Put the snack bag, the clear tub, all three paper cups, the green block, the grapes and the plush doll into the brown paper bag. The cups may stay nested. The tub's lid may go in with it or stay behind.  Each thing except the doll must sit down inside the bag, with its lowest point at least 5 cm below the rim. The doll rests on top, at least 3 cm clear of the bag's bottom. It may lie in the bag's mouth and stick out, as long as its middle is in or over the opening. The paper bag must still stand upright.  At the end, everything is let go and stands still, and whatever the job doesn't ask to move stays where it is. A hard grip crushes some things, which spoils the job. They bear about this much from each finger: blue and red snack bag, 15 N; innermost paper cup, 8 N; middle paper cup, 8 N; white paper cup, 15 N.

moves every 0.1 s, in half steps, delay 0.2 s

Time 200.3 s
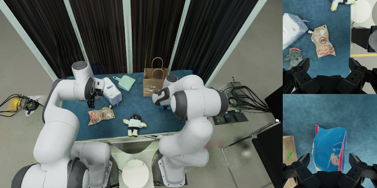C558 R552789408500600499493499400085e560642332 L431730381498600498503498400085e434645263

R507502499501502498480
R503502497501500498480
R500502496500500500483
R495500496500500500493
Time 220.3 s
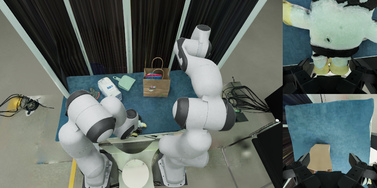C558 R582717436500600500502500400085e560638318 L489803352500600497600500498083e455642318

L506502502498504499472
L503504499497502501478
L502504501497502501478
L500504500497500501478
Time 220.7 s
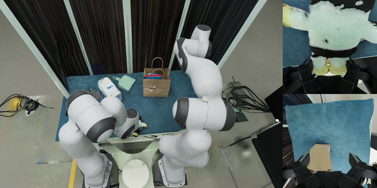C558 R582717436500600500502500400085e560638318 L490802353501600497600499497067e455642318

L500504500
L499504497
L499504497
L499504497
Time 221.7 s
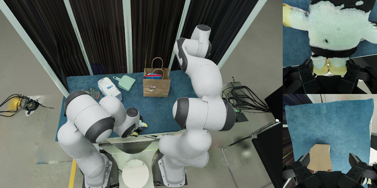C558 R582717436500600500502500400085e560638318 L491800353500600495600500493067e451641315

L490320494506532496490
L483316493506534496490
L480320496506536496490
L477324497506538496490
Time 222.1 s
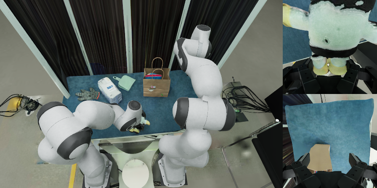C558 R582717436500600500502500400085e560638318 L493780353499600494598500479067e433637301

L478330506505540498490
L480336513505542498490
L484344530504544500490
L485350543504546500490
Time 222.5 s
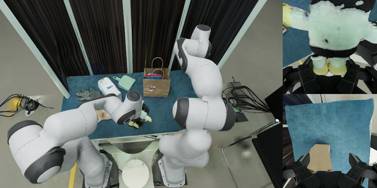C558 R582717436500600500502500400085e560638318 L492756354500600495592498461067e415640286

L486360566504548502490
L487370581504550502490
L487386601503550503490
L490400615502550505490
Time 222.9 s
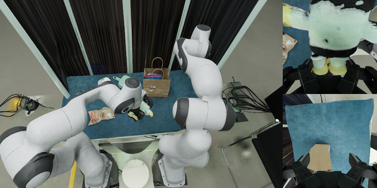C558 R582717436500600500502500400085e560638318 L493734361501600496580497440067e408643283

L491426617501542507490
L495446614501536509490
L495460608502532512490
L491474576502522512490
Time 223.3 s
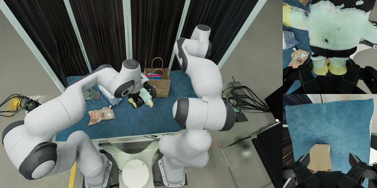C558 R582717436500600500502500400085e560638318 L493719376503600498563496423067e411641289

L489478575501520509490
L487478581501522507490
L486476594501524507490
L483480573501516507490
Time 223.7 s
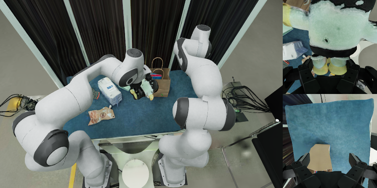C558 R582717436500600500502500400085e560638318 L495715388501600498552497415067e419638297

L486482576501516507490
L488484582500518506490
L490484593500520506490
L488486573498514504490
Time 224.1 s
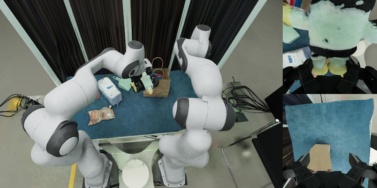C558 R582717436500600500502500400085e560638318 L495714400500600499543499410067e425637303

L491486574498514504490
L494486578497516503490
L494482588497518503490
L493484571497512503490
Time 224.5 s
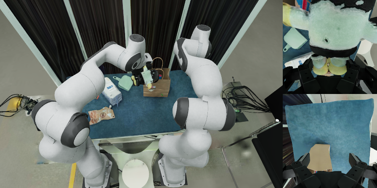C558 R582717436500600500502500400085e560638318 L495713411498600500533500406067e433637310

L493484575498514504490
L493484581498516504490
L491480587499516502490
L485482574498512504490
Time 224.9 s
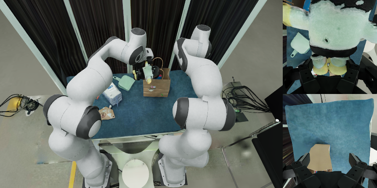C558 R582717436500600500502500400085e560638318 L497713422498600499524500403067e441639316

L484482567498510504490
L485482559498508504490
L485480552499506502490
L483478547499504502490
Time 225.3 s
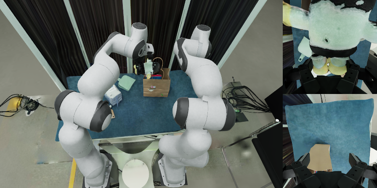C558 R582717436500600500502500400085e560638318 L498713432497600500515500401067e449642323

L482478540499504502490
L479478530
L479478526497500501490
L479478524497500501490
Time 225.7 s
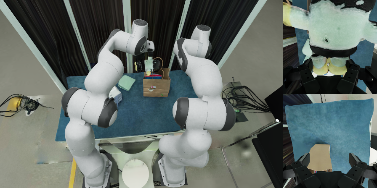C558 R582717436500600500502500400085e560638318 L498713439497600500510500400067e453644328

L479478524
L479480524499500502490
L479480520
L478480513
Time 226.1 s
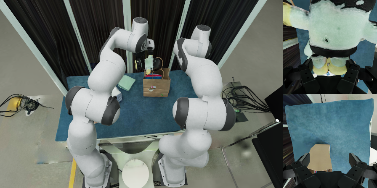C558 R582717436500600500502500400085e560638318 L499712442497600499507499400067e455646330

L478478506
L477478504
L478478502
L476478501
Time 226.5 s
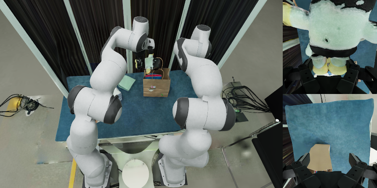C558 R582717436500600500502500400085e560638318 L499713444497600499506499400067e456647332

L480482501
L486486498
L495492496
L500498496
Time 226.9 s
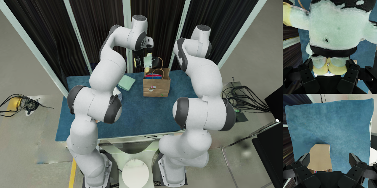C558 R582717436500600500502500400085e560638318 L496710444496600499508499400067e456647332

L502500494
L502500494
L502500494
L502500494
L502500494
L500502496
L500502496
L500504496
L499504497
hold
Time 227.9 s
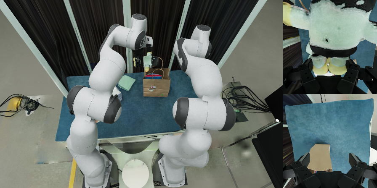C558 R582717436500600500502500400085e560638318 L496709444496600499508499400066e456647332

hold
hold
hold
hold
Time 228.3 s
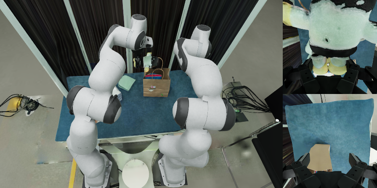C558 R582717436500600500502500400085e560638318 L496710444496600498508499400066e456647332

L517498505
L536498508
L564496513
L586494522
L581496529
L582516533
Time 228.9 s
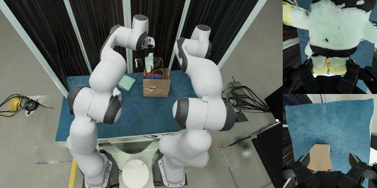C558 R582717436500600500502500400085e560638318 L501709442498600499508499400066e457647332

L581534535
L559532530
L544552529
L533570526
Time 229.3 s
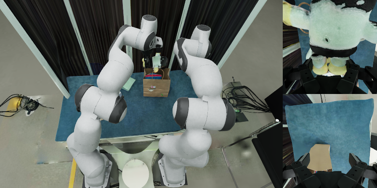C558 R582717436500600500502500400085e560638318 L512711444498600499508500400066e462651335

L521558524
L514566523
L510574519
L506576517
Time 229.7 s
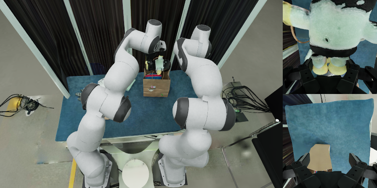C558 R582717436500600500502500400085e560638318 L517719445496600498508498400066e466654338

L504574512
L504564512
L504554512
L504536512
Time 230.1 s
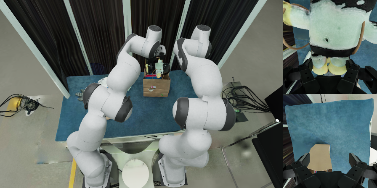C558 R582717436500600500502500400085e560638318 L517728446496600498508499400066e467655339

L504522512
L504514512
L506510513
L504508512503500499519
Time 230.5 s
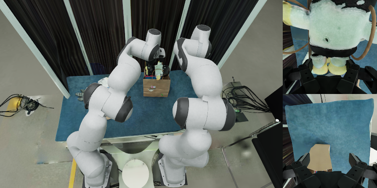C558 R582717436500600500502500400085e560638318 L517733446496600498508498400066e468656339

L504508512501500498519
L503508510501500498519
L501506507500502500512
L500504506
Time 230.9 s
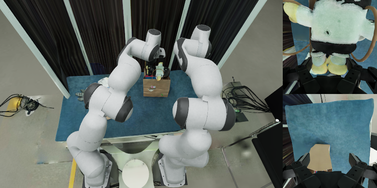C558 R582717436500600500502500400085e560638318 L518734447496600499509499400078e468656339

hold
hold
L500496504
L500496504
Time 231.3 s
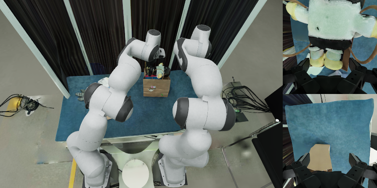C558 R582717436500600500502500400085e560638318 L518735447497600499509499400085e468656340

hold
hold
hold
hold
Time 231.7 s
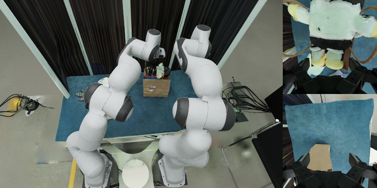C558 R582717436500600500502500400085e560638318 L518734448497600499508499400085e468656340

hold
L497484497
L495468496
L491440494
L490418494
L480394490
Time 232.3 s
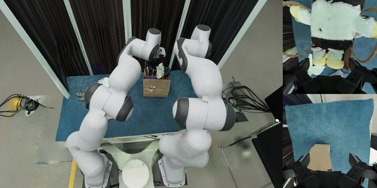C558 R582717436500600500502500400085e560638318 L518732448497600499508500400085e468656340

L474378485
L468380483
L464390481
L468416483
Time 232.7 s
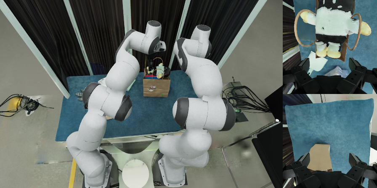C558 R582717436500600500502500400085e560638318 L517719448498600499508499400085e466655340

L472440484
L479468489
L482484491
L484494491
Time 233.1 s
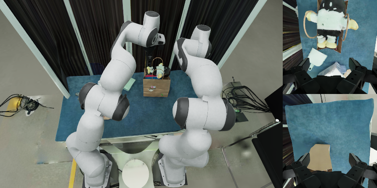C558 R582717436500600500502500400085e560638318 L514706446499600499508499400085e464654339

L486496492
L486496492
L485496494
L488496493
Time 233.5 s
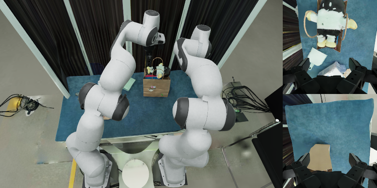C558 R582717436500600500502500400085e560638318 L514705446499600499508499400085e464654339

L492494493
L497496492
L499496493
L500500496
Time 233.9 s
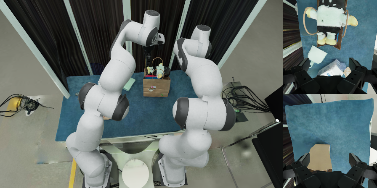C558 R582717436500600500502500400085e560638318 L512705446496600499507499400085e463653339

L500502496
L501504498
L501504498
L501504498
